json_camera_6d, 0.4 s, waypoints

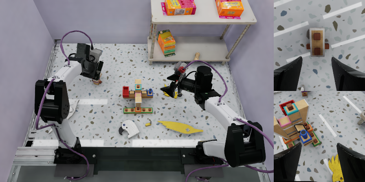R 143 -39 924, -84 -29 46, 50 -75 44, 70. L -242 -84 1055, 15 1 99, 95 28 -15, 59. Camera 961, 1 -49 -87
{"right": {"position": [0.143, -0.039, 0.924], "rotation": [-0.216, -0.592, -0.776, 0.495, -0.752, 0.436], "gripper": 0.070}, "left": {"position": [-0.242, -0.084, 1.055], "rotation": [0.278, -0.960, -0.037, 0.949, 0.281, -0.145], "gripper": 0.059}}

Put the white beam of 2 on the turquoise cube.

{"right": {"position": [0.144, -0.040, 0.923], "rotation": [-0.219, -0.584, -0.782, 0.494, -0.757, 0.427], "gripper": 0.071}, "left": {"position": [-0.239, -0.076, 1.089], "rotation": [0.271, -0.962, -0.026, 0.951, 0.272, -0.144], "gripper": 0.059}}
